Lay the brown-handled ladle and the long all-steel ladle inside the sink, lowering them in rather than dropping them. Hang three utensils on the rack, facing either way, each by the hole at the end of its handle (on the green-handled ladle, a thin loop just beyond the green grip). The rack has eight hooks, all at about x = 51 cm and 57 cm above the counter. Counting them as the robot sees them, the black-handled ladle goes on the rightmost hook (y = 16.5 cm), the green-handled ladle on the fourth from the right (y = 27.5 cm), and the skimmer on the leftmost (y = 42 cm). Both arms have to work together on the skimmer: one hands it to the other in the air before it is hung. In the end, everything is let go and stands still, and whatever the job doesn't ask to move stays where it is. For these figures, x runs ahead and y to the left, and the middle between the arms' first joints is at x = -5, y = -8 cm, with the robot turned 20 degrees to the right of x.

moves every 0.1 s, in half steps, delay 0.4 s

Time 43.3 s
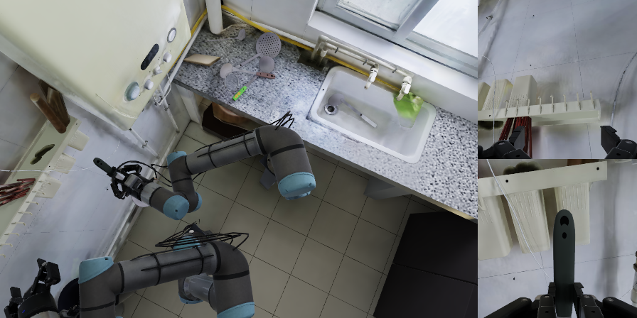C578 R382777296415530543548512587023 L358719222437558553436500424088

R425490455512498505490
R451496471507500504490
R470498483
R484500491
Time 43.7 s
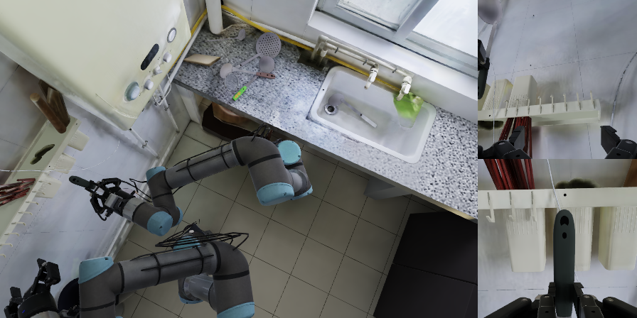C578 R366772284412521542543503590023 L358719222437558553436500424088

R491502495
R496502496
R497502497
hold
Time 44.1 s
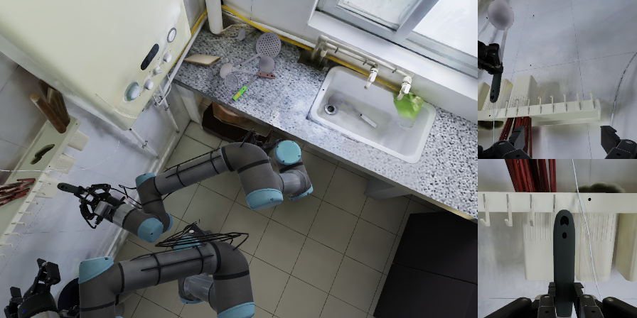C578 R359771280411517542543500590023 L358719222437558553436500424088

hold
hold
hold
hold
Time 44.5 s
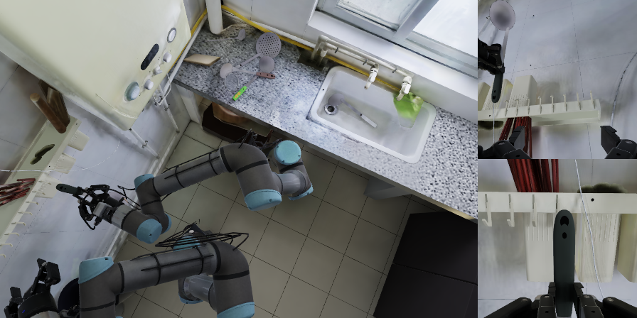C578 R359771280411517543543500590023 L358719222437558553436500424088

R494500503
R489500503
R473500508
R458498510
R454500512
R454502515502500504490
R460506514503500506490
R465508514503500508490
R471510514506500511490
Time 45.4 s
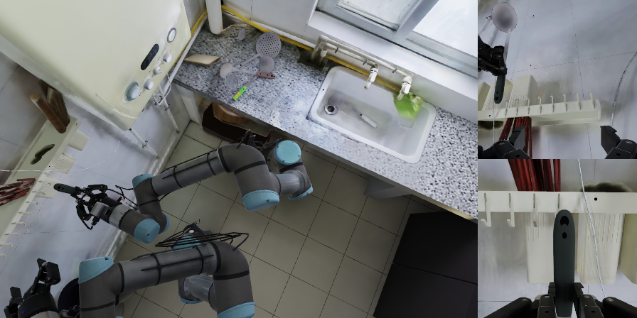C578 R356771280411517543543500590023 L358719222437558553436500424088

R474510514506500514490
R475508512508500518490
R478508512509500519490
R479508511509500519490
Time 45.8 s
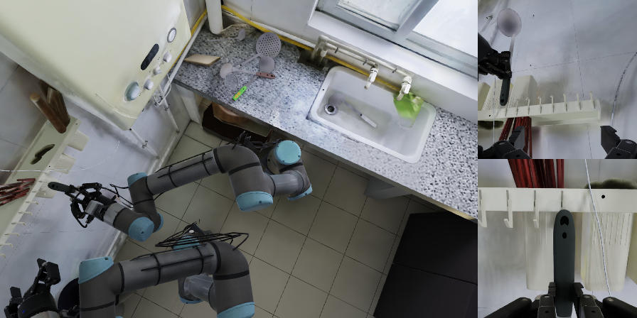C578 R351771282411515543543500590023 L358719222437558553436500424088

R481506509509500519490
R485506508508500515490
R488504508506500511490
R492502506503500508490
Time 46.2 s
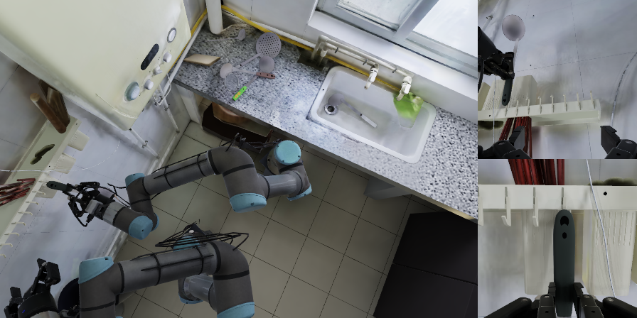C578 R348773283410508543543500590023 L358719222437558553436500424088

R496502504
R497500503
hold
hold
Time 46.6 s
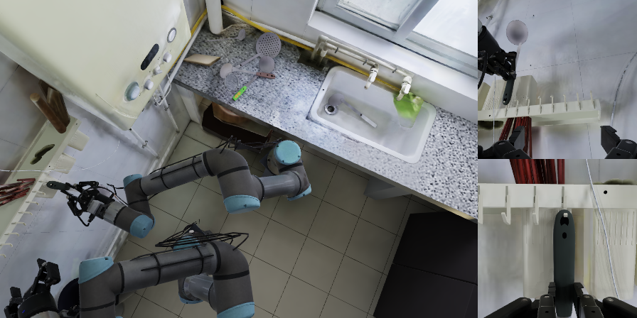C578 R346773284410500543543500590023 L358719222437558553436500424088

hold
hold
hold
hold
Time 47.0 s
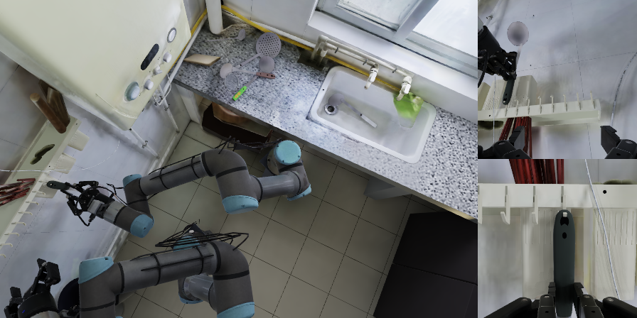C578 R345773284410498543543500590023 L358719222437558553436500424088

R500502500501500499514
R500504500501500499508
R500504500501500499516
R500506500500500500516
R517506497500500500511
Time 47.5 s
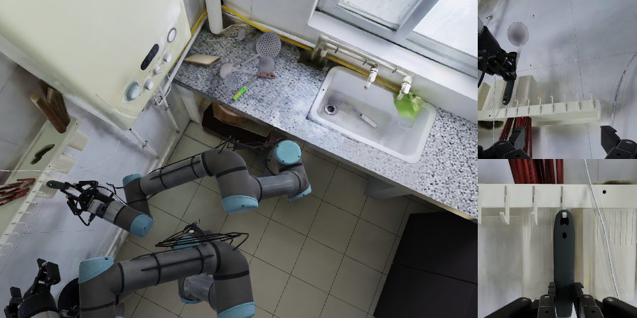C578 R345773284410498543543500590023 L358719222437558553436500424088

R534508493500500500508
R576510486
R618504478
R649510483494500497500
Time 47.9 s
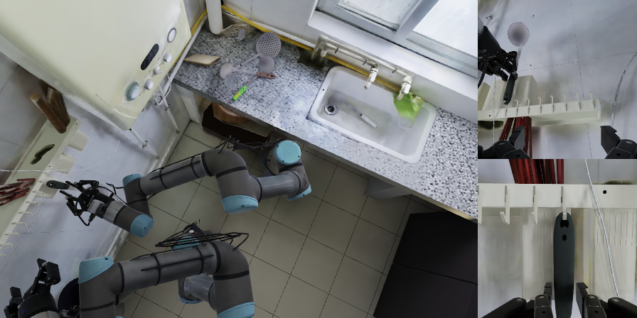C578 R345773284410498543543500590035 L358719222438558553436500424088

R669516491490502496500
R674530524474506493500
R675542555461512489500
R668558598443518482500
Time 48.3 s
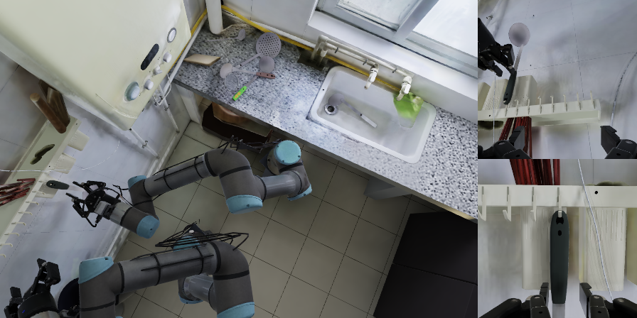C578 R352775283410498543543500590039 L358719222438558553436500424088

R664572629428524477500
R660580654417526472500
R658588668410530471500
R658594674408532470500
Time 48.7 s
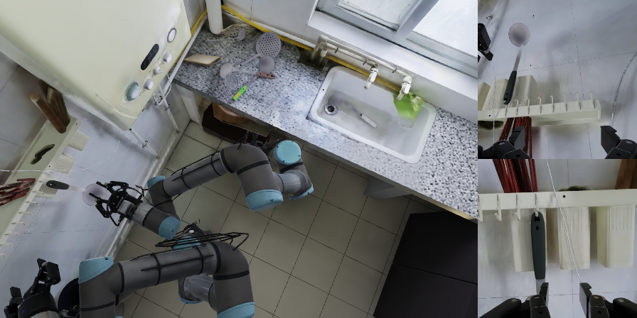C578 R372778285411505545545506589040 L358719222438558553436500424088

R660596675408534470500
R661598676410538471500
R661598676411542472500
R661596673415548474500
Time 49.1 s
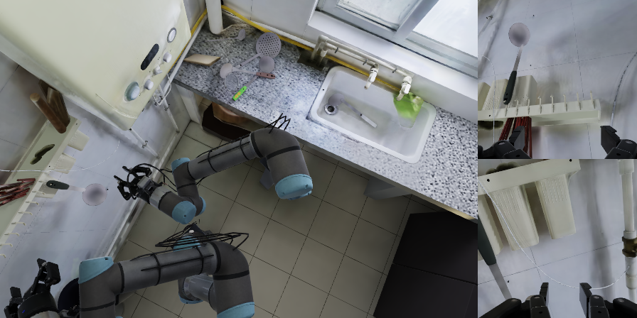C578 R390786302417529548555528579040 L358719222438558553436500424088

R660594672420554475500
R657594672424560476500
R657592672428564477500
R655592674434570477500
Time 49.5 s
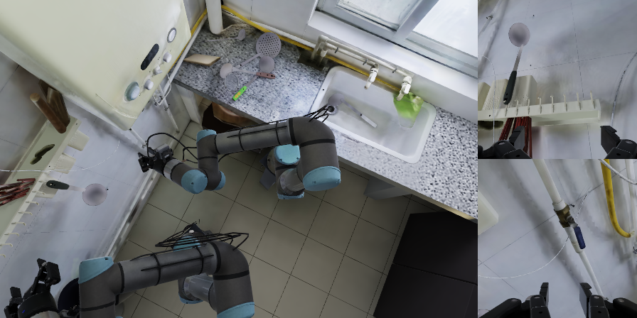C578 R409797324429556543570546555040 L358719222438558553436500424088

R655590674438576476500
R655590674441580475500
R654588672445582474500
R654588672445584474500
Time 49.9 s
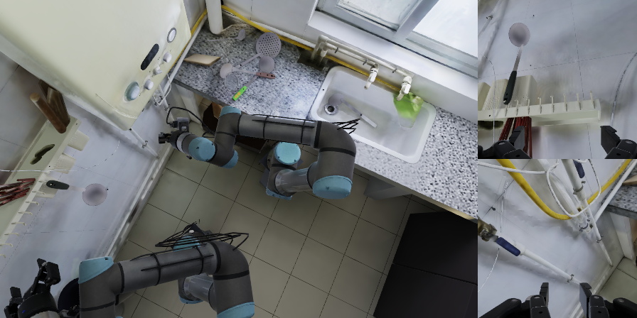C578 R427809345446575537584550521040 L358719222438558553436500424088

R653588674448584474500
R651586672448584474500
R650586674449584475500
R648590673452584478500
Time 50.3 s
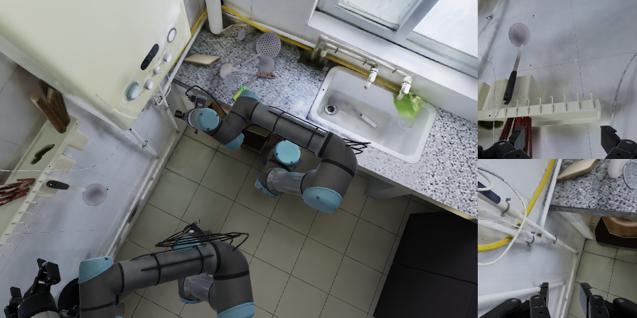C578 R445819367465589531589541481040 L358719222438558553436500424088

R647594671457586479500
R644602668463586484500
R640608667467586486500
R637616664476588491500
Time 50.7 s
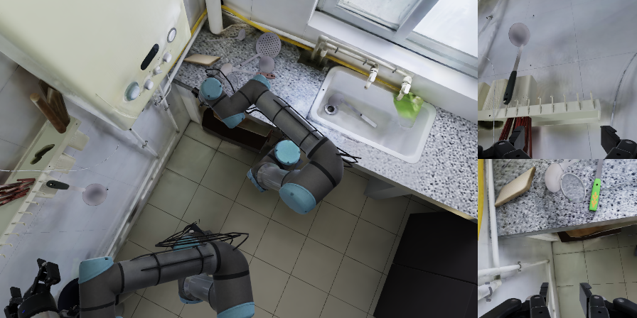C578 R461829386483596521581526448040 L358719222438558553436500424088

R634624662481588494500
R631630662489590498500
R629636661493590499500
R625640654496584499500
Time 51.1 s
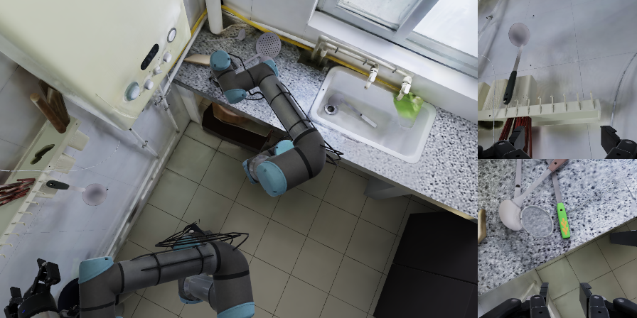C578 R480842409497600506555507417040 L358719222438558553436500424088

R619642648497578500500
R604638629499560499500
R591634611500546500500
R568610582500528500500
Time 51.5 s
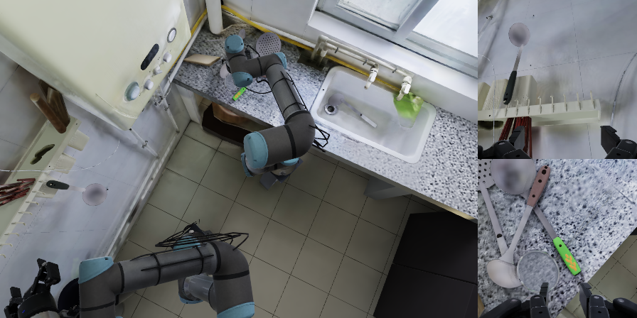C578 R495857429500600501521501402040 L358719222438558553436500424088

R550588557500516500500
R531558534500508500500
R519536518
R509520508
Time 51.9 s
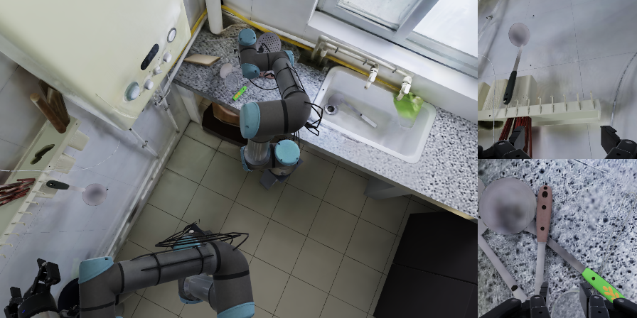C578 R508873446500600500494500400040 L358719222438558553436500424088

R506510503
R503506500
R501504499
hold
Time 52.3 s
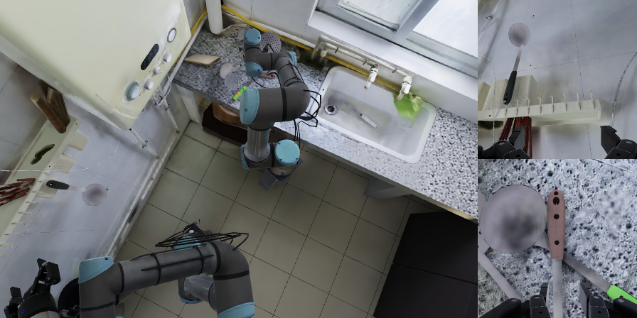C578 R513881451500600500489500401040 L358719222438558553436500424088

hold
hold
hold
hold
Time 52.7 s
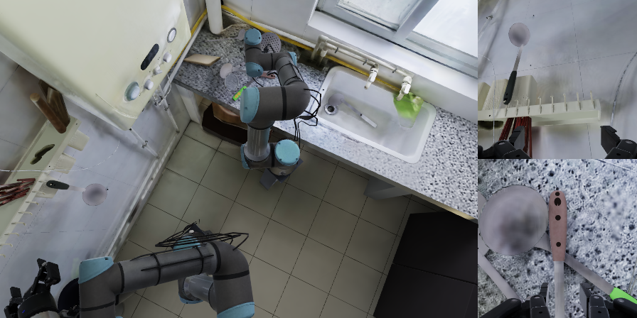C578 R513882451500600500489500401040 L358719222438558553436500424088

R499506504500498500500
R500514508500496500500
R499530510500494500500
R499544513500494500500
R499546510
R499542507
R500530503500498500460
R501518501500498500460
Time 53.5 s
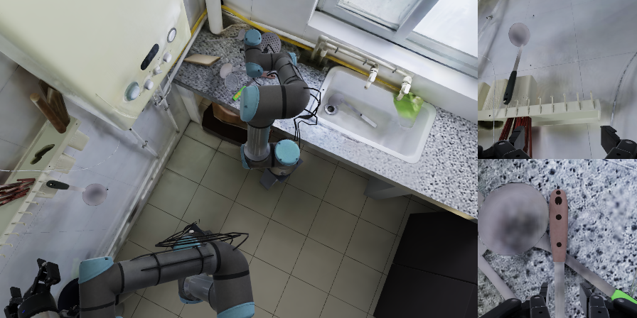C578 R513884452500600500490500400040 L358719222438558553436500424088

R500510500500498500460
R499506501
R500502500500500500476
R501502501500500500486
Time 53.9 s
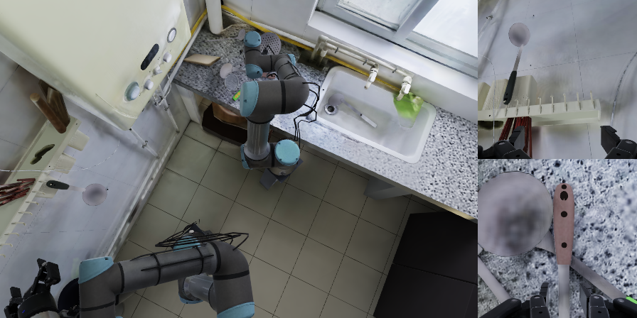C578 R513889453500600500492500400039 L358719222438558553436500424088

R499498499500504500487
R496492499500506500487
R492472500500512500490
R486452501500516500490
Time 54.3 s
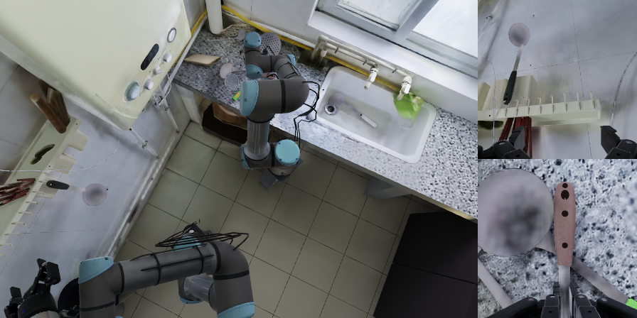C578 R513890453500600500493500400013 L358719222438558553436500424088

R485414505500516500490
R485386508500514500490
R489366506500512500490
R492354506500508500490
R494374503
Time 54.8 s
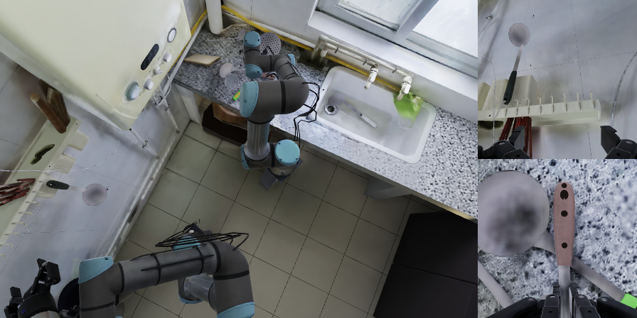C578 R512889452500600500489500401013 L358719222438558553436500424088

R497394503
R499428501
R499454501
R499474501
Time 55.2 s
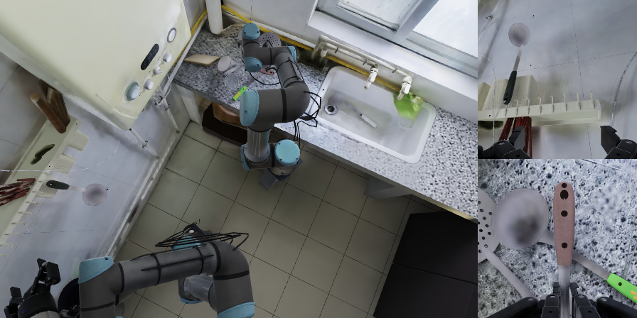C578 R511874453500600499483499401013 L358719222438558553436500424088

R499484501
R499492501
R499496501
hold
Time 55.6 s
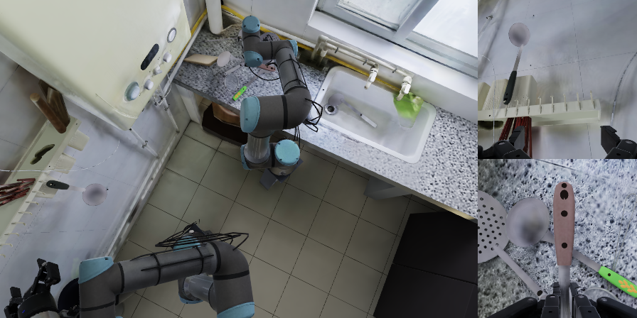C578 R511864453500600499483499402013 L358719222437558553436500424088

hold
R500504500
R500504500
R500504500
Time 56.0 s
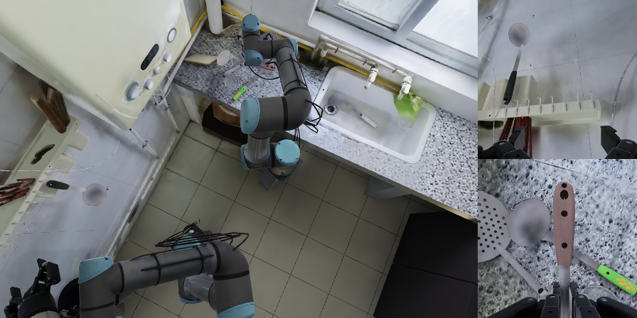C578 R510862453500600500482500402013 L358719222437558553436500424088

R501504499
R501504499
R501504499
hold
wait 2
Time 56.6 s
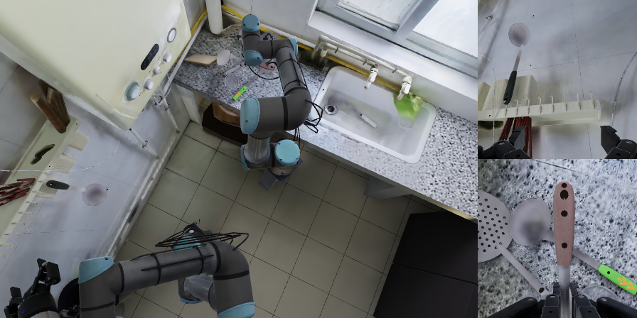C578 R510862454500600500482500402013 L358719222437558553436500424088

hold
hold
R518500492
R536500484500502500490
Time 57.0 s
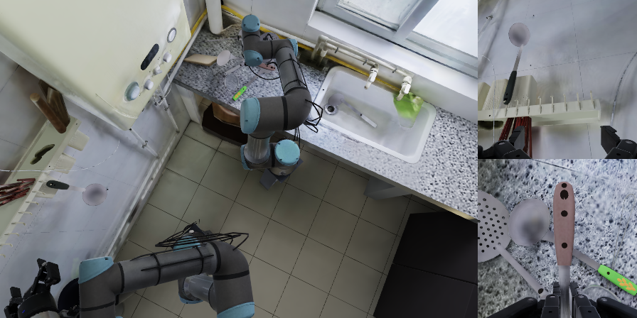C578 R510863453500600500482500402013 L358719222437558553436500424088

R585500464500504500490
R625498447500506500490
R664498431501508499490
R688500420503510500490
R700500413503510500490
R707502411501510501490
R710502408500510500490
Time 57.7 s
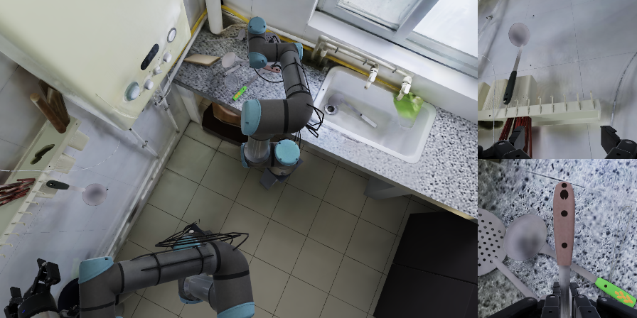C578 R519863450500600499481499402013 L358719222437558553436500424088

R710502408500510500490
R710502405500510500490
R710502405500508500490
R710502405500508500490
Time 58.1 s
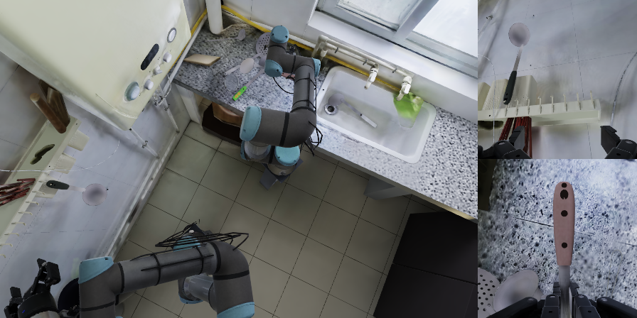C578 R543863440500600500477500403013 L358719222437558553436500424088

R711502407500508500490
R713502405500510500490
R713502405500510500490
R713504405500510500490
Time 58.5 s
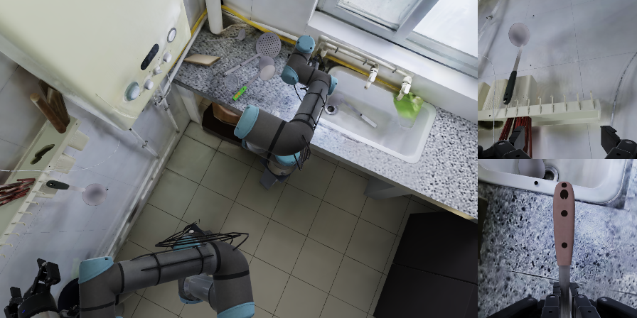C578 R569863430500600500473500404013 L358719222437558553436500424088

R713504405500510500490
R716508408501510499490
R716510411501510499490
R717516412501510499490
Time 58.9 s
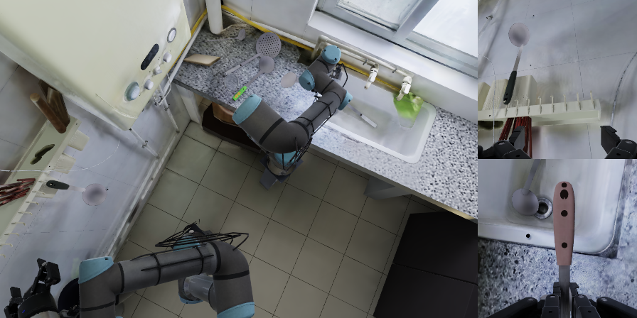C578 R594864419500600500470500405013 L358719222437558553436500424088

R716520414501510499490
R717524415500510500490
R719528416500512500490
R709538421500510500490
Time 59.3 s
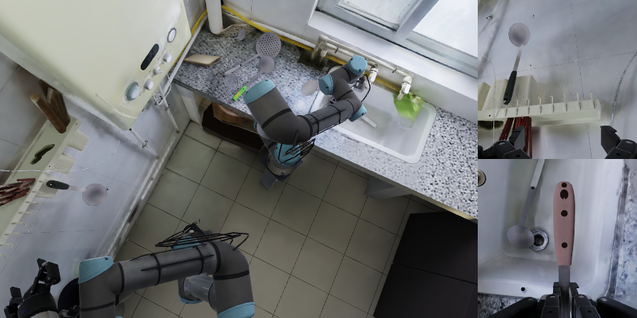C578 R620865408500600500466500406013 L358719222437558553436500424088

R701550427500510500490
R669580444501508499490
R641608459
R600648481501500499490
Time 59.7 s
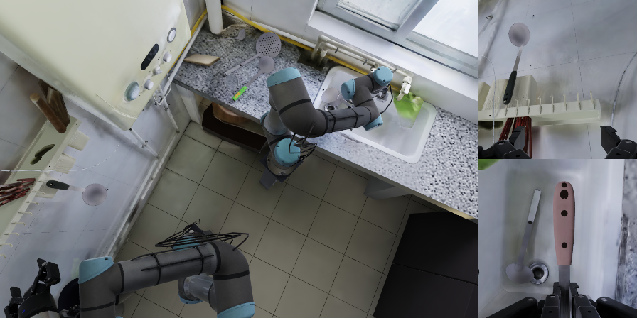C578 R646868398499600500462500408013 L358719222437558553436500424088

R569678499
R546698507500494500490
R530710512500494500490
R520710508500492500490
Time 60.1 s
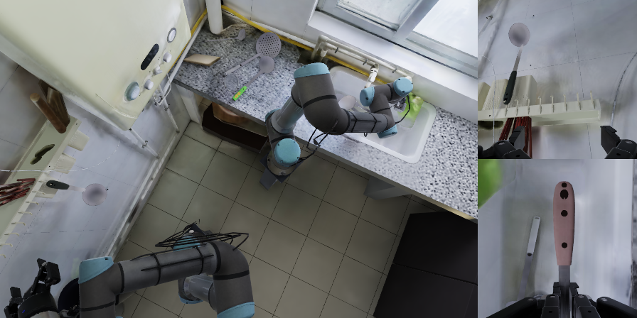C578 R667877391500600500458500409013 L358719222437558553436500424088

R517706505500492500490
R513686501500492500490
R510666498500494500490
R506636497
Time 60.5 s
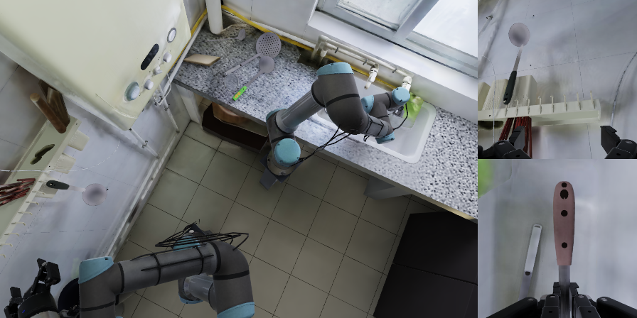C578 R674899391500600500460500408013 L358719222437558553436500424088

R506610497
R504580498
R503556500
R503536500499500499519
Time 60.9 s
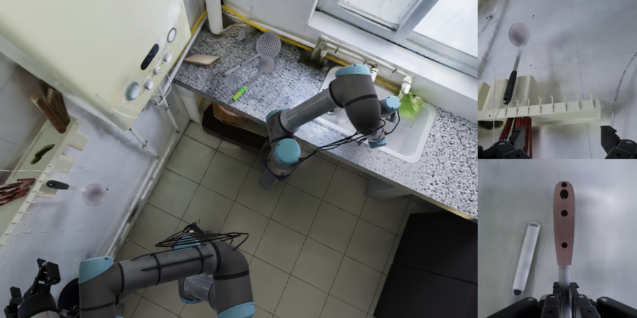C578 R676922391499600500463500407013 L358719222437558553436500424088

R503522500499500499519
R504514501499500499533
R503508503500500500533
R503506503500500500523
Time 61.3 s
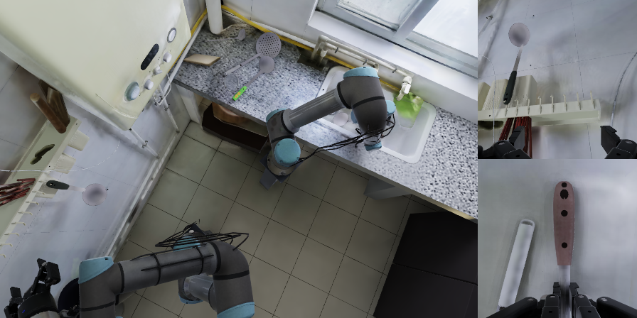C578 R676933391499600500463500407013 L358719222437558553436500424088

R501502501500500500514
hold
hold
hold
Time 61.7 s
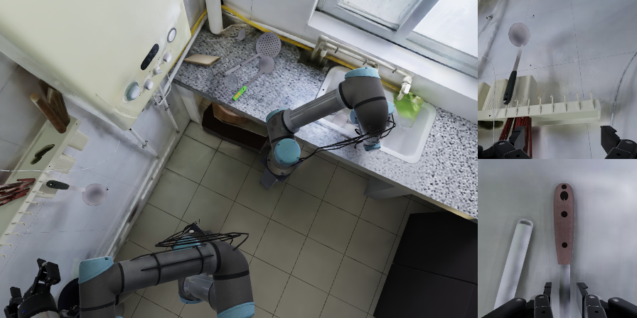C578 R676935391500600500463500407038 L358719222437558553436500424088

R499482504
R495462506
R483414512
R475368515
R463330520
R454306520
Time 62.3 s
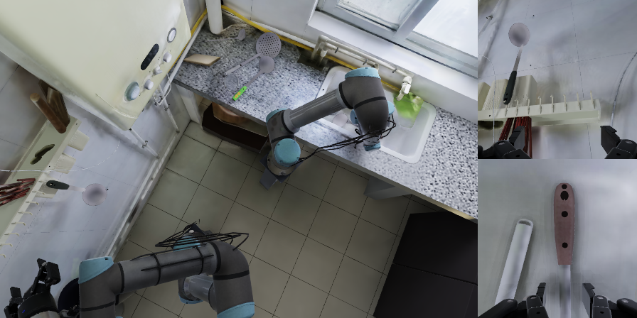C578 R676935391499600500463500407046 L358719222437558553436500424088

R439296522
R426294521
R407298521
R393304521501502499500
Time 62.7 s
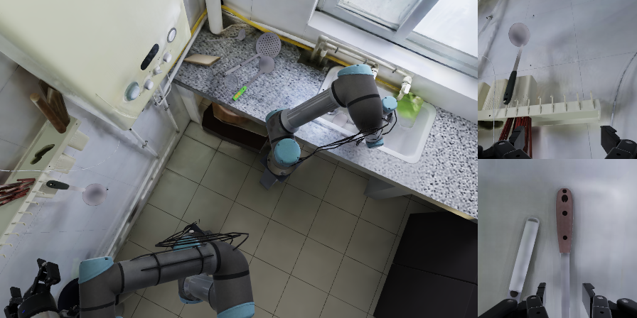C578 R674922392500600500463500407046 L358719222437558553436500424088

R379322525501514499500
R372338529500526500500
R363366537500548500500
R359388544500568500500
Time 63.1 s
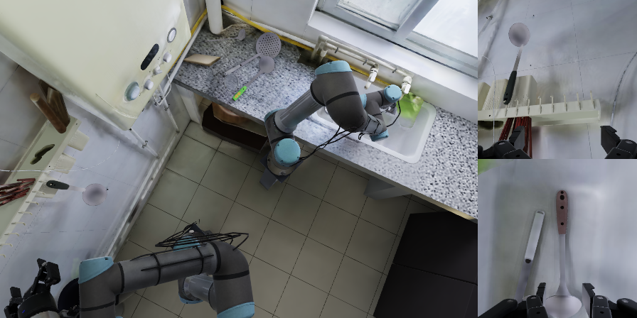C578 R666897395500600500463500407046 L358719222437558553436500424088

R355410548500586500495
R352424551500598500495
R348436553500604500492
R345444553500608500492
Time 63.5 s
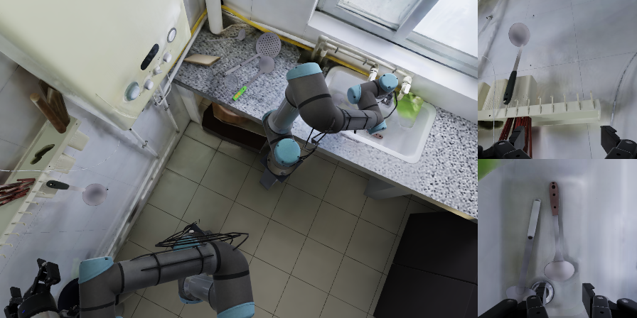C578 R651878399500600500454500411046 L358719222437558553436500424088

R332458552500602500500
R319470548500598500500
R301486545500588500500
R285498541500582500500
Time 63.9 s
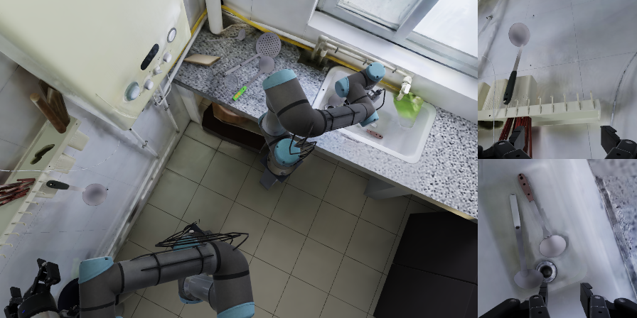C578 R634868405500600500424500435041 L358719222437558553436500424088

R272508537500576500500
R265514533500572500500
R261518532500570500500
R259520531500568500500
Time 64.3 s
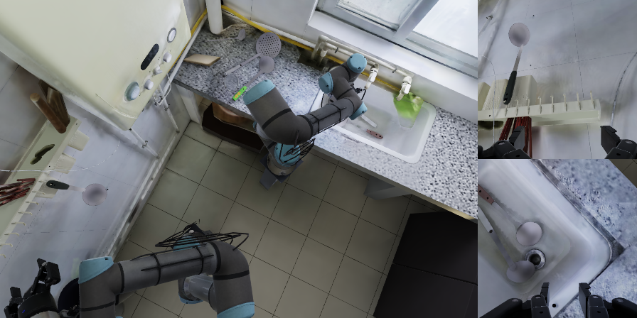C578 R613864412500600500404500471038 L358719222437558553436500424088

R259522531500568500500
R259522531500568500500
R259522531500568500500
R259522531500568500500
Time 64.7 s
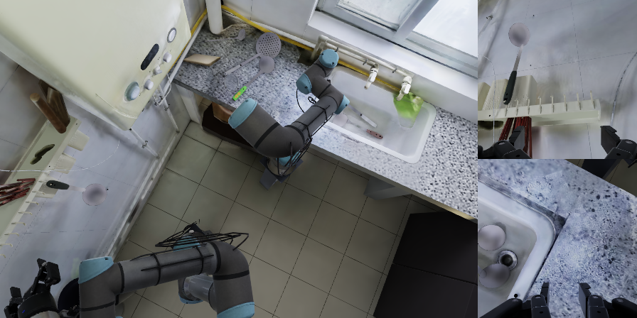C578 R585865417500600500400500501038 L358719222437558553436500424088

R259522531500566500500
R259520533500566500500
R268528530500562500500
R276538530500558500500
